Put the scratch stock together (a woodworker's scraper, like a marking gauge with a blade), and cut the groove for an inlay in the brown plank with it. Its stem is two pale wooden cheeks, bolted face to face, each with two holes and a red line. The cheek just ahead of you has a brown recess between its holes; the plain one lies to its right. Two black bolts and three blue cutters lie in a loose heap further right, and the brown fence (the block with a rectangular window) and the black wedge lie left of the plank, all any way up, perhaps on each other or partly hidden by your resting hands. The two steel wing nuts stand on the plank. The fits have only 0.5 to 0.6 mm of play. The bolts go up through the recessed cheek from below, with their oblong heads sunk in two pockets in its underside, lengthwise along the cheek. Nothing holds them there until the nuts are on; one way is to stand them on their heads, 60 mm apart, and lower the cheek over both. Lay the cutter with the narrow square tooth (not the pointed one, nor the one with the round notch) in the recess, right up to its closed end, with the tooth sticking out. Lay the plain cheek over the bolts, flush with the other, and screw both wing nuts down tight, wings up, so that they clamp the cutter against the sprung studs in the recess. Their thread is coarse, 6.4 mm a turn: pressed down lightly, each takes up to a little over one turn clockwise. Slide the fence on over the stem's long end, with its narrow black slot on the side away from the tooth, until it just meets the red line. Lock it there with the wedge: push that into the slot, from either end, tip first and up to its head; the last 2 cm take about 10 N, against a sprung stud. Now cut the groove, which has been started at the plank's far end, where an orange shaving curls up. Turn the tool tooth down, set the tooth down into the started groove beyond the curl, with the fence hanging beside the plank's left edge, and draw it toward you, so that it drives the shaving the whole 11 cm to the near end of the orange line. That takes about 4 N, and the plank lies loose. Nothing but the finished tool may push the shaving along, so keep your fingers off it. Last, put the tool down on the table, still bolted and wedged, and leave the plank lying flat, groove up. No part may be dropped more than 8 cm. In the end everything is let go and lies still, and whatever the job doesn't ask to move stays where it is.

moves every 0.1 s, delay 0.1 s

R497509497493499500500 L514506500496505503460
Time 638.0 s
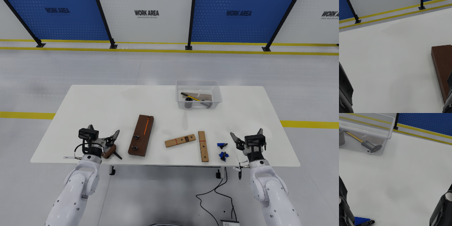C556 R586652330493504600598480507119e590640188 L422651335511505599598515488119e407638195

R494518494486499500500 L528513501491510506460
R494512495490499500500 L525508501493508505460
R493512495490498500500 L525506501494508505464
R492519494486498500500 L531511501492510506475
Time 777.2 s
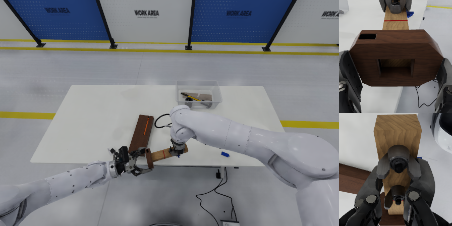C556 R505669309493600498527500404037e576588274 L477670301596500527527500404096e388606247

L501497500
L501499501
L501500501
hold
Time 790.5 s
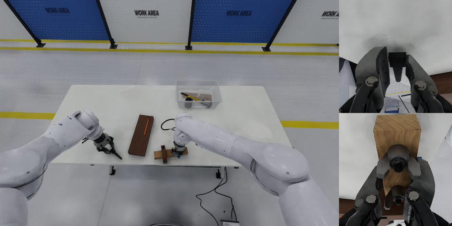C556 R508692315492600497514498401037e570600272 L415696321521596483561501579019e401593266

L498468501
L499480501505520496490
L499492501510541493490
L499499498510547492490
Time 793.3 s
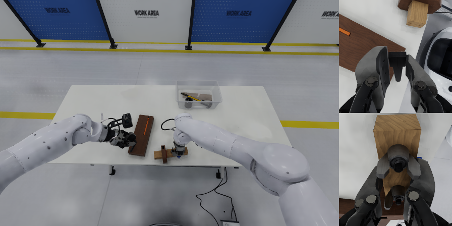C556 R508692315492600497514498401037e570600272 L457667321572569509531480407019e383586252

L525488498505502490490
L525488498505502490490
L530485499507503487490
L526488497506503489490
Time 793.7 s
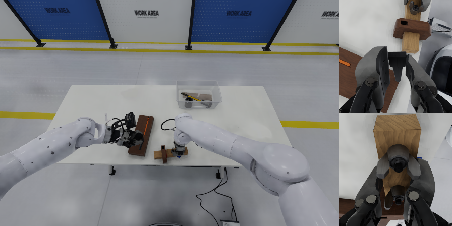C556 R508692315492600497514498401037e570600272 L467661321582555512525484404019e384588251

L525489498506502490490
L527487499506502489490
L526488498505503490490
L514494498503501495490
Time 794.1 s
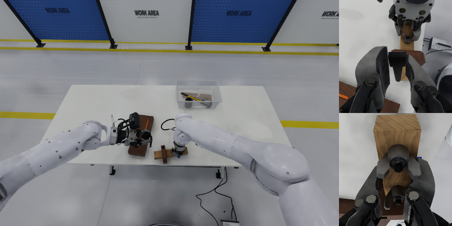C556 R508692315492600497514498401037e570600272 L478656320590541513519490402019e385591252

L511495500502500496490
L512493499503501494490
L513494499503501494490
L510496500502501496490
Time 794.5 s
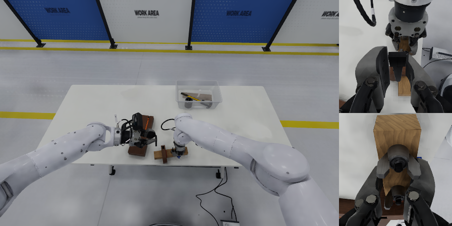C556 R508692315492600497514498401037e570600272 L484653319594533513517493402019e387593253

L508496500502501497490
L507496501502500497490
L507497500502500497490
L507497499501501497490
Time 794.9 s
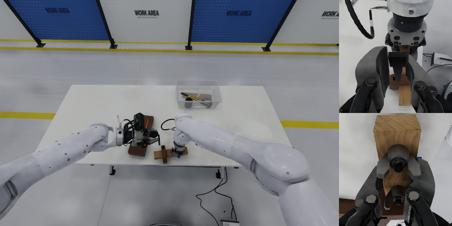C556 R507692315492600497514498401037e570600272 L487651319595528513515495401019e388595254

L507497500501501497490
L504498501
hold
hold
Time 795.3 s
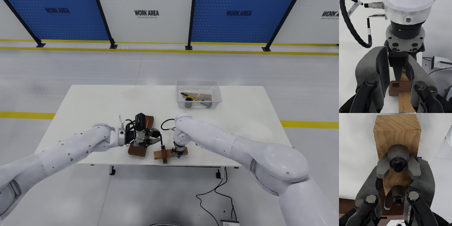C556 R507692315492600497514498401037e570600272 L489650319596526513514496401019e389596255

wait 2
L500509501
L501517501
L501519500
L501515500
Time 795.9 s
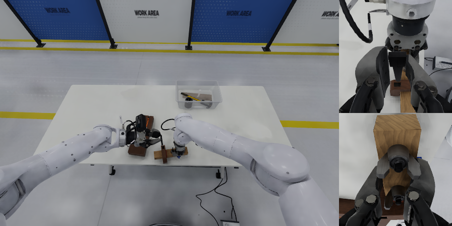C556 R507692315492600497514498401037e570600272 L489654320596526513514496401019e390597255

L501512501
L501511500
L500510499
L500509500
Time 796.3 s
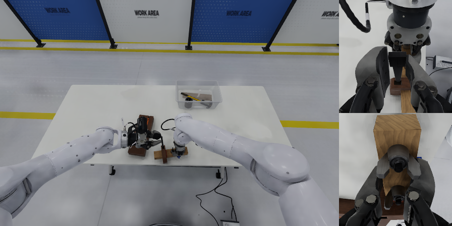C556 R507692315492600497514498401037e570600272 L489658320596526513514496401019e392599256

L500507500
L500507499
L500507499
L500506499
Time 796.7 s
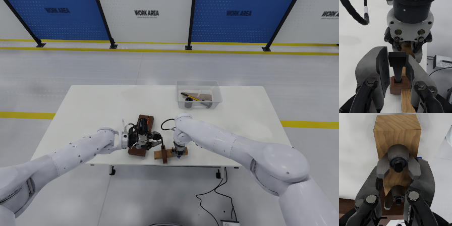C556 R507692315492600497514498401037e570600272 L489661320596526513515496401019e393601257

L500503500
hold
hold
hold
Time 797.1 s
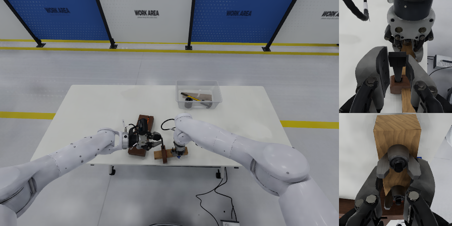C556 R507692315492600497514498401037e570600272 L489662320596526513515496401019e393601257

hold
L500502499
L500503499
L500503499
L500503500
L500503500
L500504500
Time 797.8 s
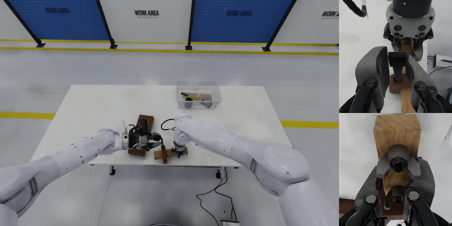C556 R507692315492600497514498401037e570600272 L489663320596526513514496401019e394602257

L500503500
L500502500
hold
hold
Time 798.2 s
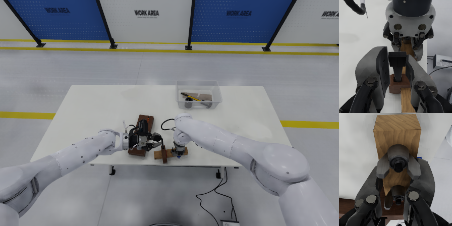C556 R507692315492600497514498401037e570600272 L489664320596526513514495401019e394602257

L499504499
L500506499
L500508498
L500508498
L500508499
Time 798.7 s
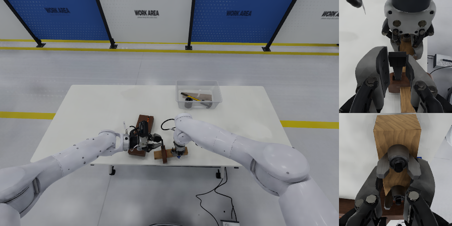C556 R507692315492600497514498401037e570600272 L489666320596526513514496401019e395603257

L500508499
L500506499
L500506500
L500507500
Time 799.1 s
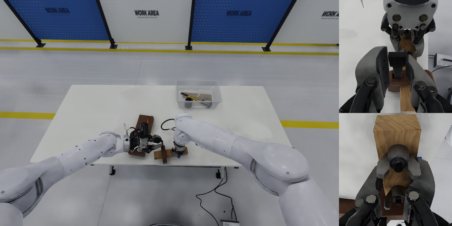C556 R507692315492600497514498401037e570600272 L489668319596526513515496401019e396604257

L500506499
L500506499
L500508499
L500508499
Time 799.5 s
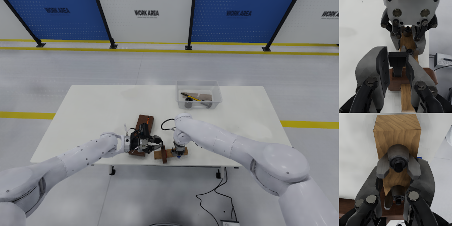C556 R507692315492600497514498401037e570600272 L489670320596526513515496401019e397605258

L501504499
L501502499
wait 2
L500504499
L499508498
